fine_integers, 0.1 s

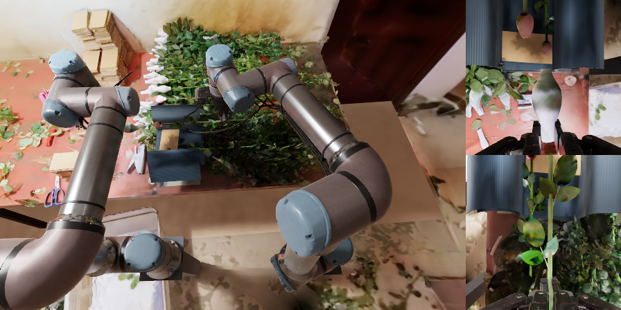R 465 42 1049, 1 0 -100, 100 4 1, 6. L 420 432 1082, 0 0 -100, -100 -4 0, 18. Camera -102 15 1847, 46 0 -89, -3 -100 -1
46493,4179,104939,21673,22648,51,561,41975,43235,108206,22679,-21738,32,1771

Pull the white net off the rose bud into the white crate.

46458,4045,97142,21784,22558,6,0,32972,47536,106657,22718,-21720,20,0
